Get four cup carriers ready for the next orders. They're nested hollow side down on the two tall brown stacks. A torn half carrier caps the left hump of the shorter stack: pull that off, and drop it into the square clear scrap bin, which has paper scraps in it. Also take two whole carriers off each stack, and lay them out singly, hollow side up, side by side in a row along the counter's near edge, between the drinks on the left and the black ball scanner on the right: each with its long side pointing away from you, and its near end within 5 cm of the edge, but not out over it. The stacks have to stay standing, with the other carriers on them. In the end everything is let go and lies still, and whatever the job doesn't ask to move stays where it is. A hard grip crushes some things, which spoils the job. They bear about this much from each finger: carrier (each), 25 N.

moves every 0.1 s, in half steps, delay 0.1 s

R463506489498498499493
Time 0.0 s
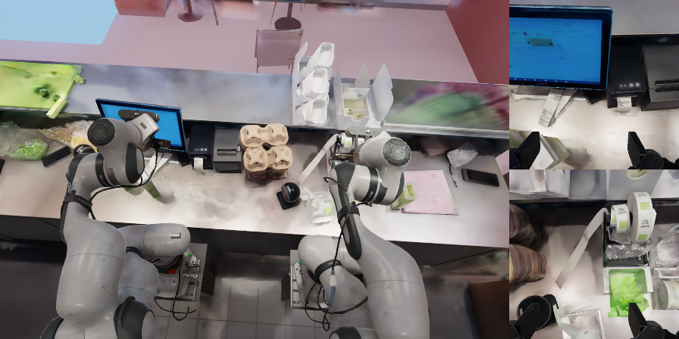C562 R592714373502589546600501493089e571665224 L411711387501588548600503492089e424663235

R426512478495496496493
R382518469492492497495
R354520460491492495500
R343520461491492495500
R342522465491492495500
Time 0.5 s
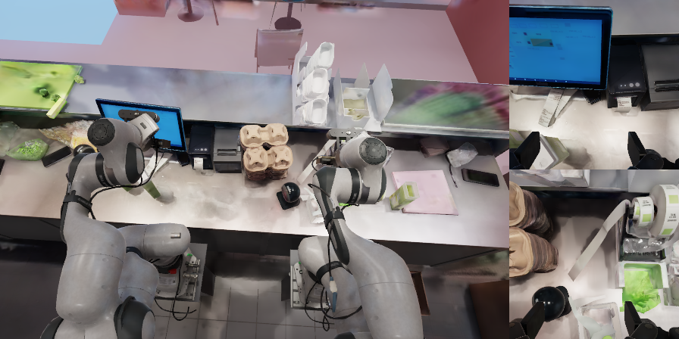C562 R573717371503591542600497498082e573666224 L411711387501588548600503492089e424663235

R342524478488492496500
R345526488488492496500
R345528503485492496500
R342526521485492496500
R340524543485492496500
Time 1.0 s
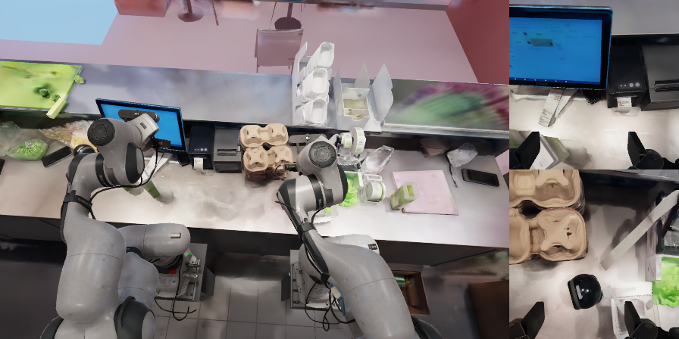C562 R542723368505592538600492505082e575659231 L411711387501588548600503492089e424663235

R337526556484492495500
R339528567482492496500
R340530575481494498500
R359526580483494499500
R378522582486496499500
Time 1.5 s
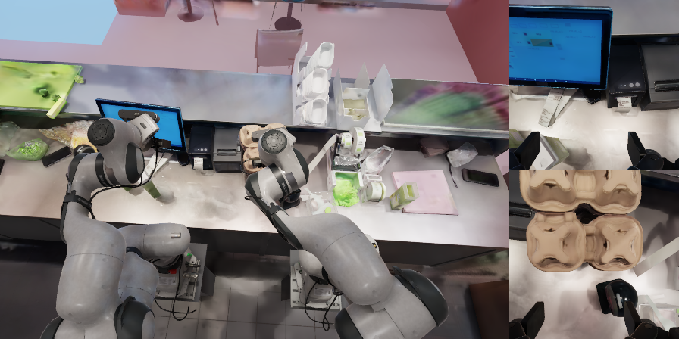C562 R517728376506595531599490512082e570646249 L411711387501588548600503492089e424663235

R421512565490498497500
R456504547
R481496531
R495490519
R500488513
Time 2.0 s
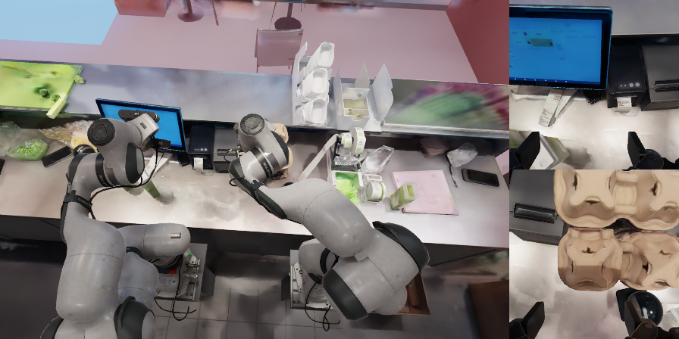C562 R507731383505596526599491514082e564639265 L411711387501588548600503492089e424663235

R502490507
R503496502
R506498499
R507500498
R505500496
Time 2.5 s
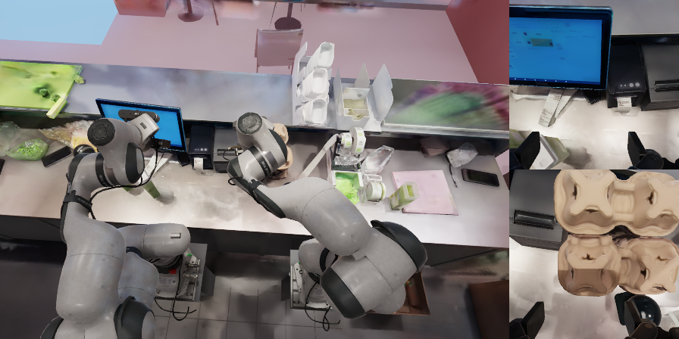C562 R507729384507596528599489513082e563639266 L411711387501588548600503492089e424663235

R502500497
hold
hold
hold
R498522519
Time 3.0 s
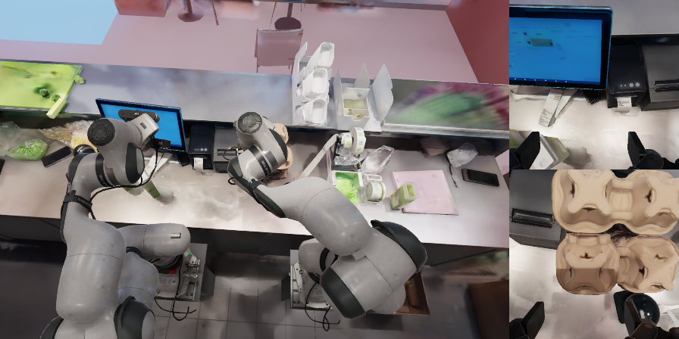C562 R507729384507596527599489513082e563639267 L411711387501588548600503492089e424663235

R495544539502502501500
R493552545
R489568550
R489576547502502504500
R488578541
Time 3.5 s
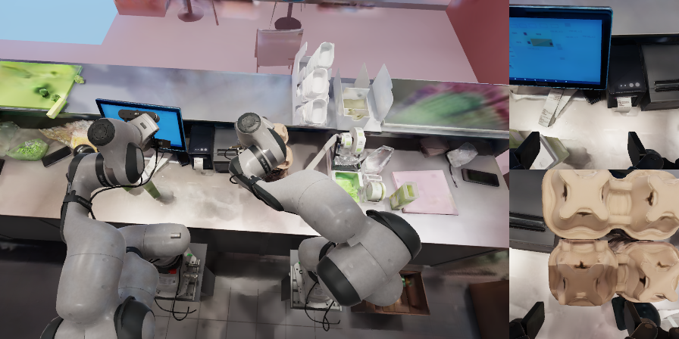C562 R508737390509596527599487512082e561638273 L411711387501588548600503492089e424663235

R490576533
R491558521
R492544514
R493534512
R494524508502498504484
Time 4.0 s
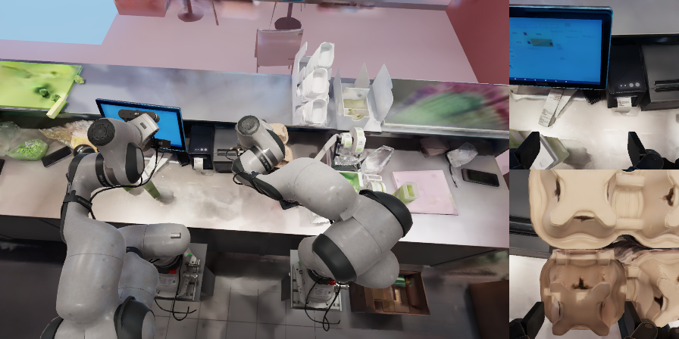C562 R508746394509596526599488511082e560636282 L411711387501588548600503492089e424663235

R494518505502498504484
R495514504505498504487
R494510505505498504500
R495510504
R495510504
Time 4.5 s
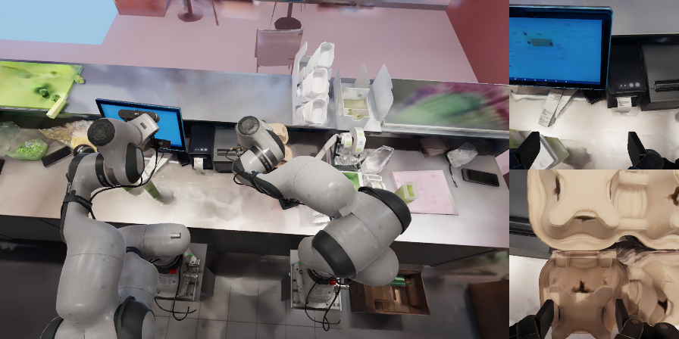C562 R507747394508596526599488511066e560636284 L411711387501588548600503492089e424663235

R496510502
R500508500
hold
hold
hold
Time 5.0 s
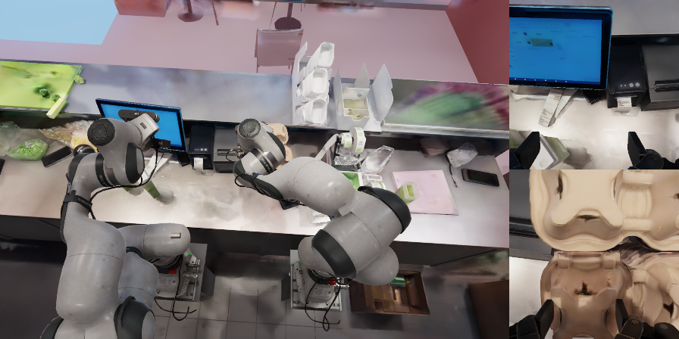C562 R507749394507596527599489512066e560636284 L411711387501588548600503492089e424663235

R500506503
R501514506
R501514506
R500518500
R501518496
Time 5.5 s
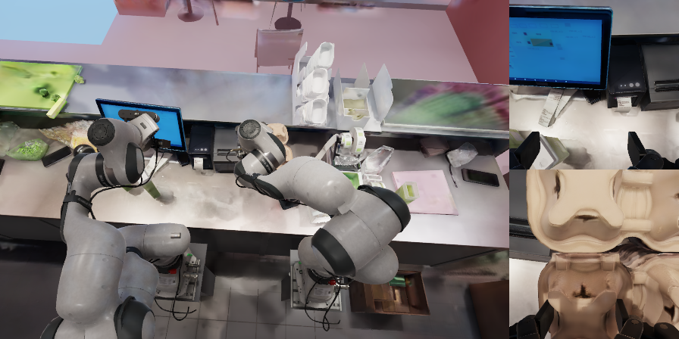C562 R507751395507596528599489512066e560636285 L411711387501588548600503492089e424663235

R502520494
R503522492
R503526490
R504530488
R505528487
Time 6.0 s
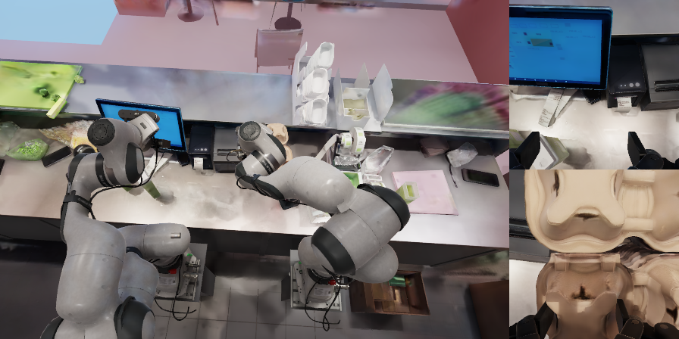C562 R507751395507595529599489511067e560636285 L411711387501588548600503492089e424663235

R505528487
R505528487
R505528487
R505528487
R505528487
R505528487
R505528487
R502512494
R498496499
R498486496
R498476493
R496460489
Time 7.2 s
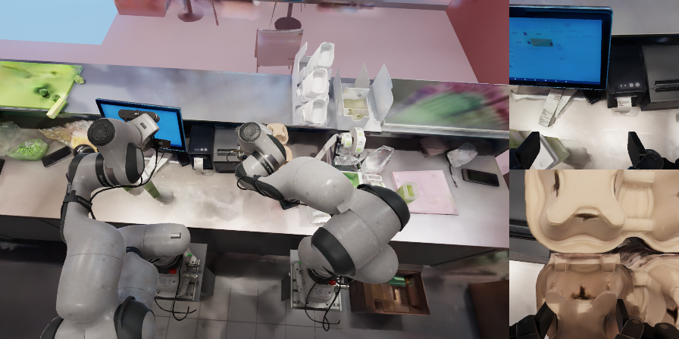C562 R507751395507595530599489511067e560636284 L411711387501588548600503492089e424663235

R496446482
R495426474
R494410465
R513408441490498503500
R533410419486496505500
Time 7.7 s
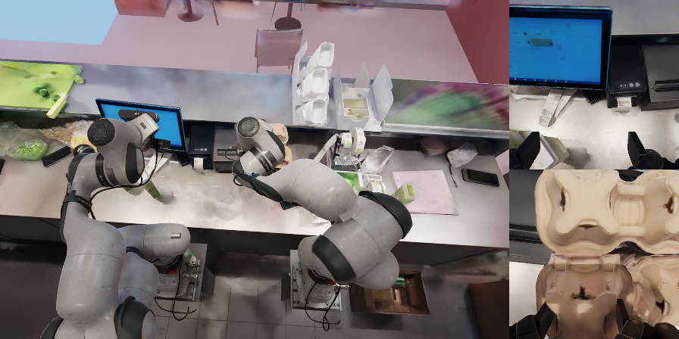C562 R507742394507595529599489510067e561637278 L411711387501588548600503492089e424663235

R569442392481494505500
R595474371479494507500
R613502358478494508500
R620518350479494511500
R619520347479492514500
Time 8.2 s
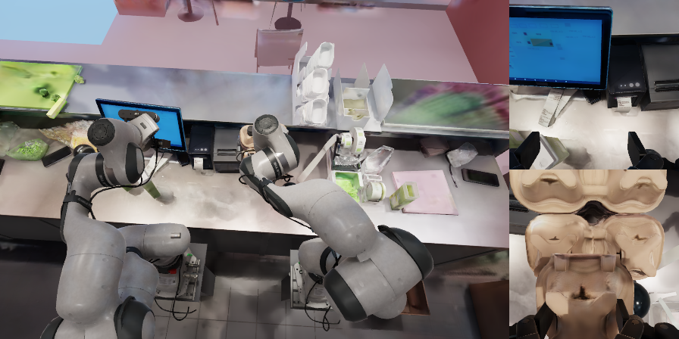C562 R523737377506598518599492511067e567641259 L411711387501588548600503492089e424663235

R614518348481492515500
R599514359482490516500
R584512370485490516500
R544506405491490515500
R512500436495492513500
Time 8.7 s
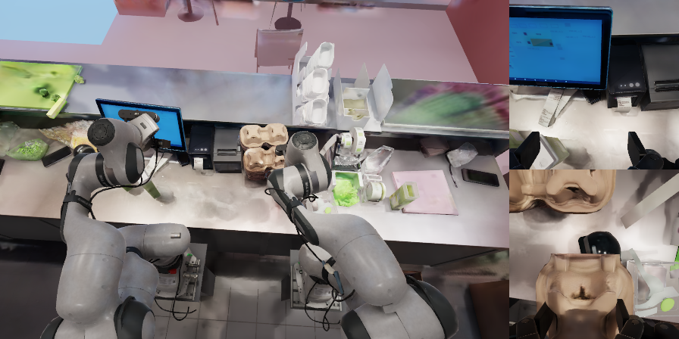C562 R545742356503600508599496511067e575651240 L411711387501588548600503492089e424663235

R491496460496492512500
R481496470494490511500
R478496473493490512500
R477494474493492512500
R482494481495494509500
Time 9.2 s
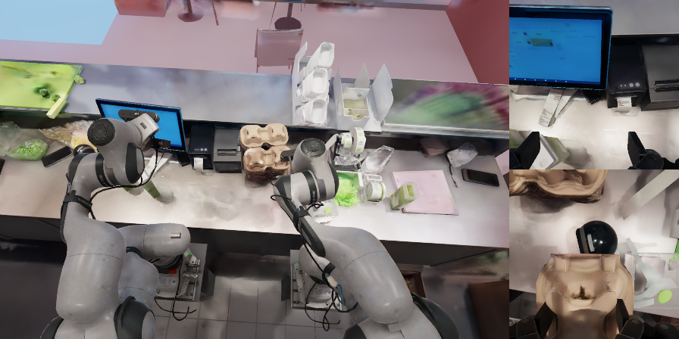C562 R546742353500600507599499513067e578656234 L411711387501588548600503492089e424663235

R490494487498496506500
R495496494
hold
hold
hold
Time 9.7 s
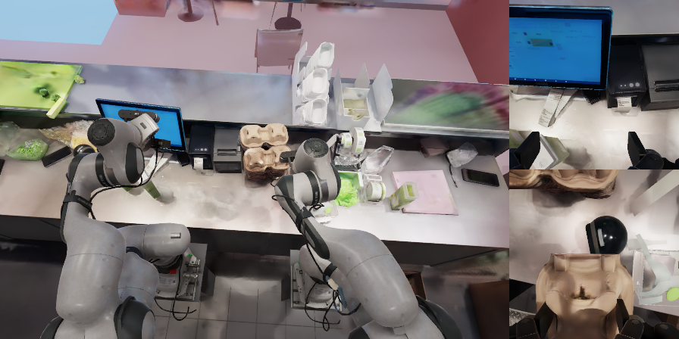C562 R544741351497600506599502515067e580656233 L411711387501588548600503492089e424663235

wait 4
R515528509497488500500 L530506498498498499493
R531556516495474504500 L558510494497496498493
R556582526493456509500 L597518492495494496495
R578596533493444512500 L624522488495494496500
R598590533492434517500 L640524483492492497500
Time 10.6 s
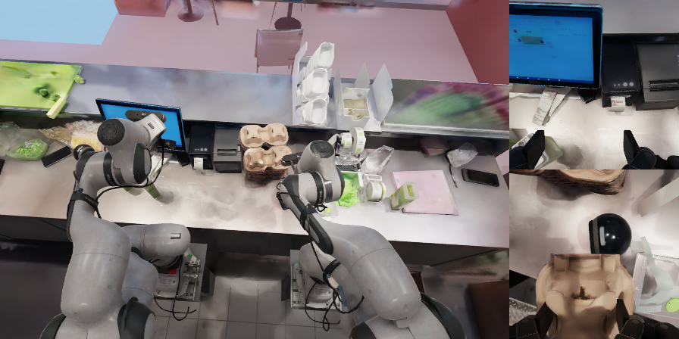C562 R549749352491600502594508533067e581654237 L421713386501588547600502494081e424663236

R608578531491430518500 L646524482494492495500
R613558527494426521500 L647524480494490495500
R614542526498426522500 L646526482492490494500
R613526525503426522500 L648526483491490495500
R612516522506426522500 L649522487489490494500
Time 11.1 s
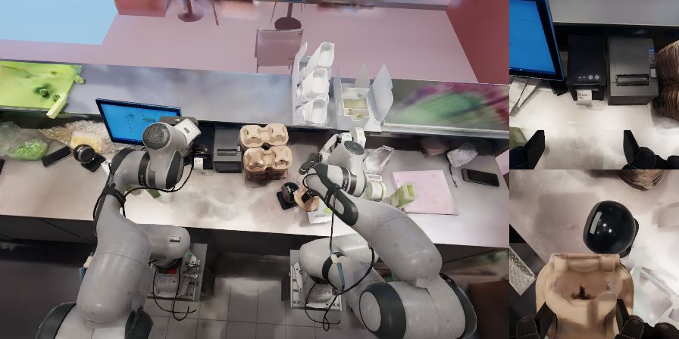C562 R566760353475596492566523571067e586646249 L447719383500590544600501499081e424662237

R606510514511426521500 L651520491491490493500
R599506509513426523500 L653520492491490493500
R585504505518428522500 L655522494491492493500
R570504504524428521500 L658522496491492493500
R553510503531432522500 L660526500491492493500
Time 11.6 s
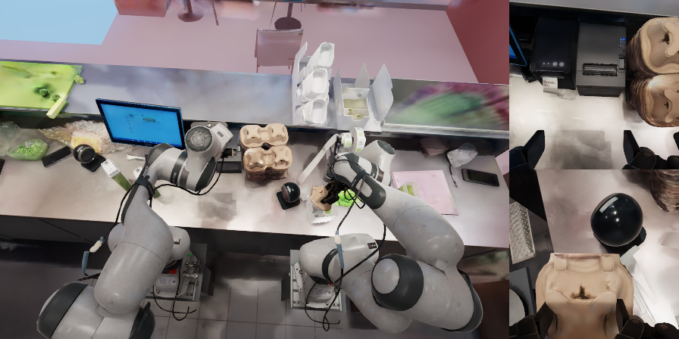C562 R581762354461592490523521595067e592644255 L473723380499592540600499504081e427655244

R539514502537434521500 L660530506491490493500
R526526502533448516500 L655536517491490493500
R518536506529462512500 L647540526491490493500
R513544510520478503500 L631540534491490493500
R511552511514488498500 L619538537491492493500
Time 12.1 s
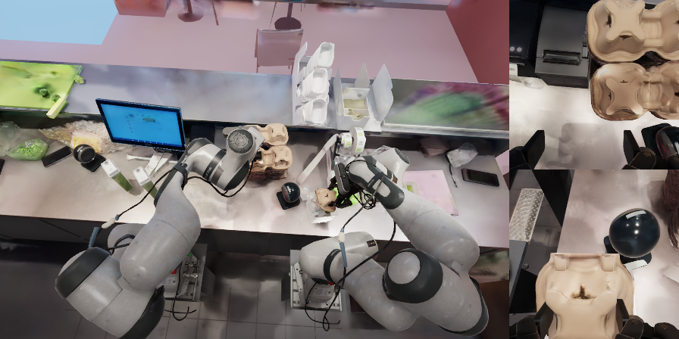C562 R584765353451587493492503600067e598646256 L498731380499593536600498509081e434647257

R513554510506494495500 L582524531495494494500
R517556508503496492500 L552510525496496495500
R519552508502498491500 L526498518
R519548508502498491500 L515492514
R519542508501500493500 L510490510
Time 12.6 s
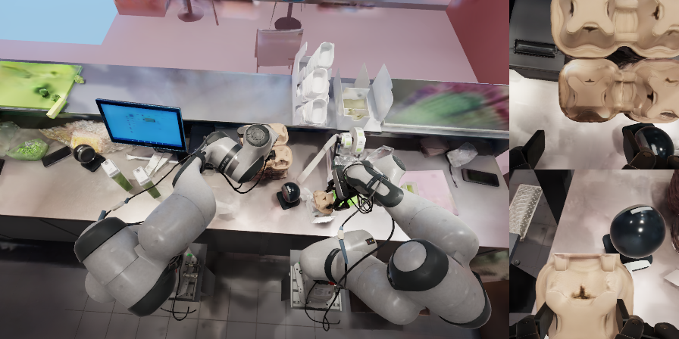C562 R584773353450587494489500599067e600645261 L508735383501595531599495511081e439643267

R518538509501500493500 L508490509
R517528511502500494500 L507492508
R516520512502500494500 L502496507
R514514511 L501498506
R513510513
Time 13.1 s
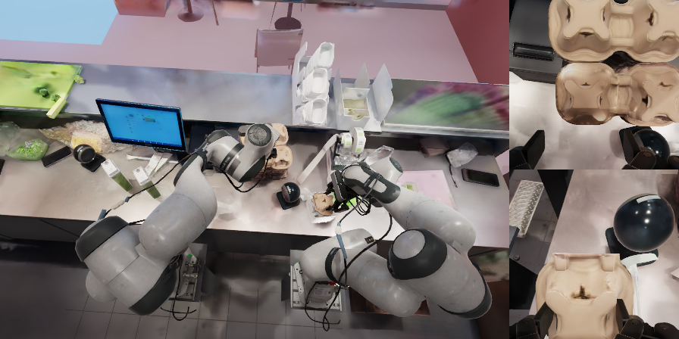C562 R585777353451587493488501599067e601643265 L509734384501594533599495512081e440643268

R513508513
R513508513
R510508510
R508506506
R505502504
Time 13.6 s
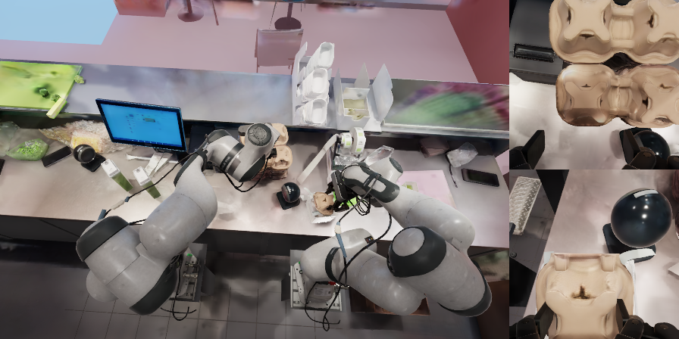C562 R586778354453588495489500599067e601643266 L509734384501594533599495512081e440643268

hold
hold
R500496503
R500498503
hold
hold
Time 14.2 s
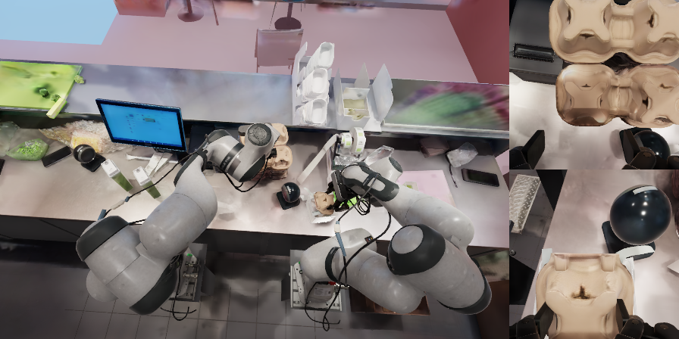C562 R586778355453588495489500599067e600643267 L509734384501594533599495512081e440643268

hold
hold
R500498497500500500516 L495516519
R500496497500500500516 L492532539
R500480497500500500513 L490548548
R500464497 L490560548497502498500
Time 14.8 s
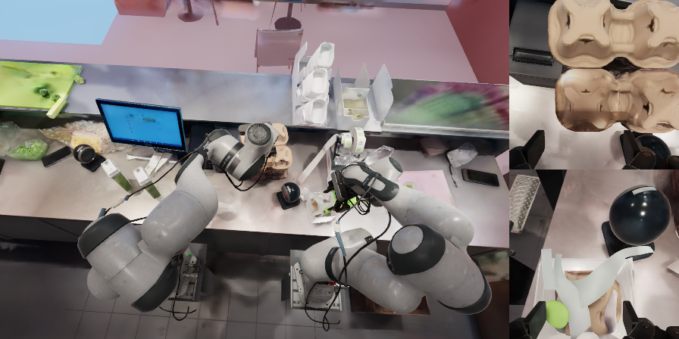C562 R586777355453588495489500599083e600643265 L508737389500594534599495512082e441642273

R500436497 L496564538
R499412494 L499564527
R498396486492506497500 L499558517
R498390476488510493500 L499550512
R502402471486512492500 L497540508
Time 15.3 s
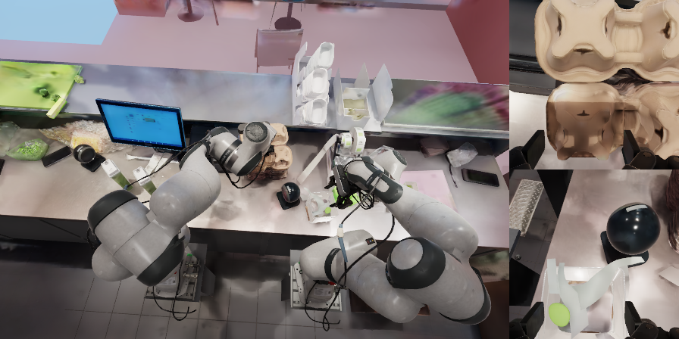C562 R585765355452588492488502599083e599645259 L508746394502595532599494510082e442640283

R500414467485512491500 L495532506
R500428464483512489500 L494526505
R500440464483510489500 L492524504
R502460471487508490500 L492518501
R508478476492506491500 L490514500502498501484
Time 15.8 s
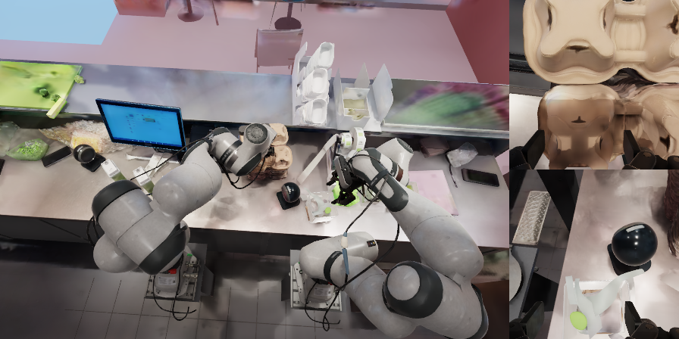C562 R583752353454588488493510599083e597648251 L509750395503595532599494510082e443639287

R510490480493506492500 L488510499502498501484
R510494480493506492500 L488508499502498501487
R512494481493504492500 L488508499
R512494481495504494500 L488508499
R512496484498502493500 L488506499
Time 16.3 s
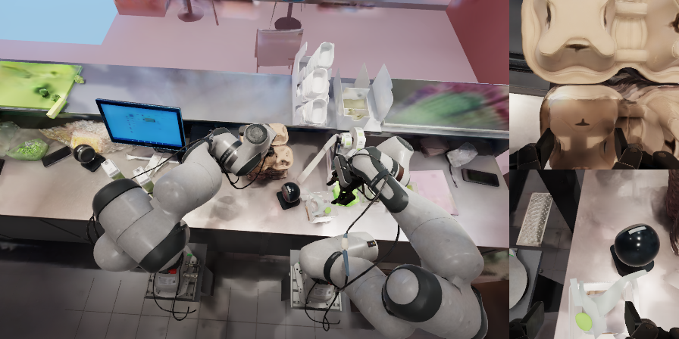C562 R583751351455588486495513599083e596649249 L508751395503595532599494511065e443639288

R510496490 L491504498
R505498494 L494500501
L497498500
R497504498 L497496500
R496506499 L497496500
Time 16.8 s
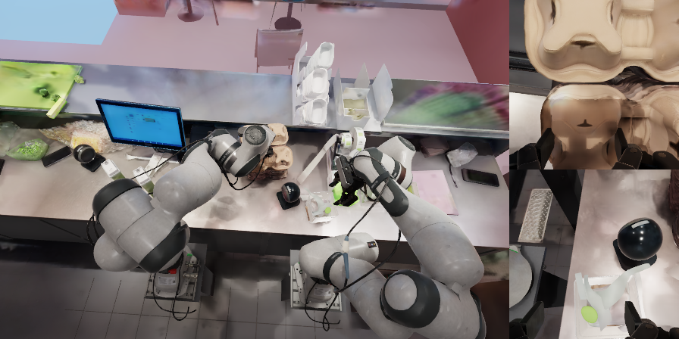C562 R585750350456589487496513599083e596649248 L508752395503595532599494511065e443639288

R496506499 L498506503
R497504500 L498514506
L499514504
L499518502
R499502504 L498520496
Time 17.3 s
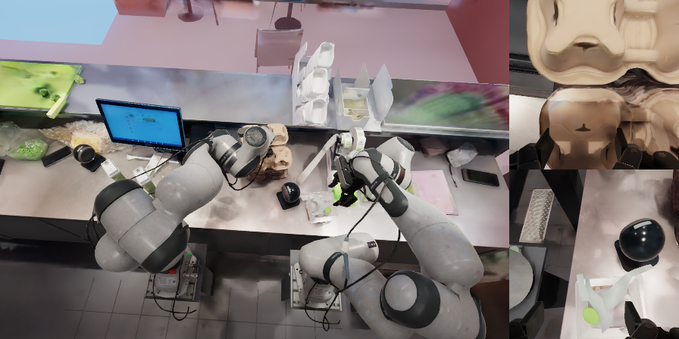C562 R584751350456589486495513599083e596649248 L507752396501594534599495511066e444639287

R499502504 L498524493
R499502504 L495526491
R499502504 L493532487
R499502504 L491534485
R499502504 L491534485493500499500
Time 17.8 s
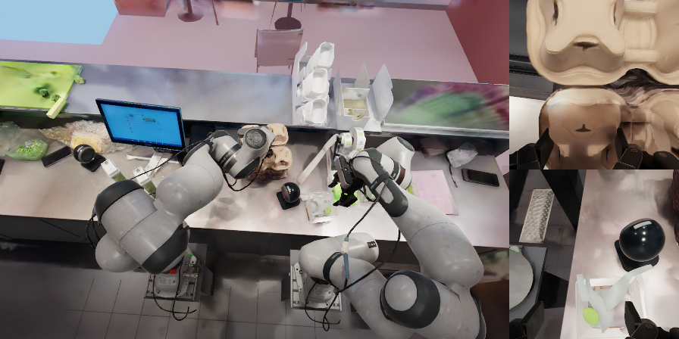C562 R584751350456589486495513599083e596649248 L507753396502593535599494511066e444639287

L491534485493500499500
L491534485493500499500
L491534485493500499500
L491534485493500499500
L491534485490500500500
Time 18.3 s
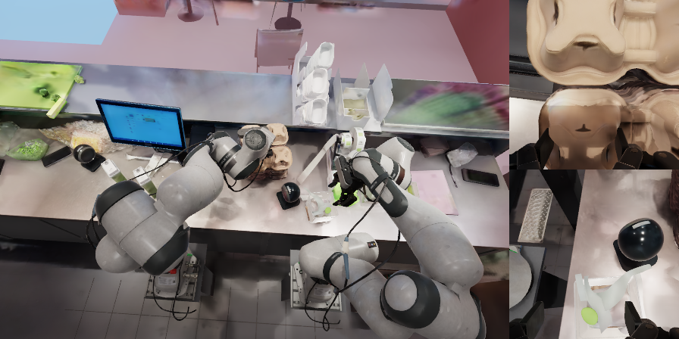C562 R584751350456589487496513599083e595649248 L507753396502593536599494511066e444639287

L491534485490500500500
L491534485490500500500
R491478493490504500500 L496514492496500499500
R479458484483506499500 L501496498500500500500
R466436476473510502500 L501486496
R455420473468512505500 L502476491
R445412473464516507500 L501462486
